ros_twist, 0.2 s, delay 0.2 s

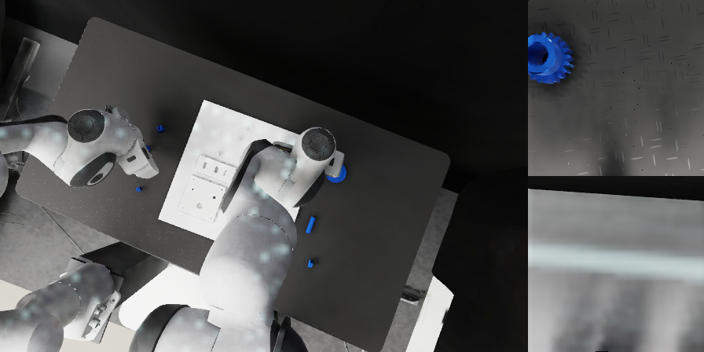R 563 -207 29, -3 -3 -100, 6 -100 2, 38. L 442 244 37, 0 0 -100, -64 -77 0, 38. Camera 448 -132 910, 4 2 -100, 35 -94 0

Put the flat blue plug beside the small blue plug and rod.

right_twist: {linear: {x: -0.003, y: -0.001, z: 0.003}, angular: {x: 0.00, y: 0.00, z: 0.00}}
right_gripper: {position: 0.000}
left_twist: {linear: {x: 0.005, y: -0.052, z: 0.119}, angular: {x: 0.01, y: -0.01, z: 0.18}}
left_gripper: {position: 0.038}
